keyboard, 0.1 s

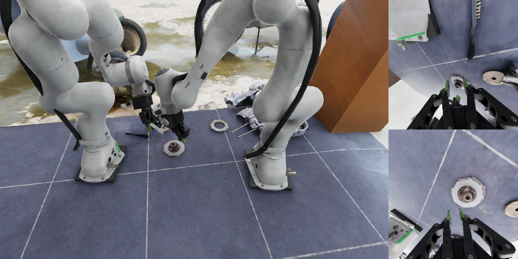R -58 716 684, 20 97 -13, -70 24 67, 28. L -218 699 743, 18 82 -54, 19 51 84, 42. Camera 788, 0 69 72, 100 0 0

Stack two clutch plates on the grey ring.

R> d19 r1 w15 i2 e9 L> a2 r3 w12 i4 e7 l3 z20
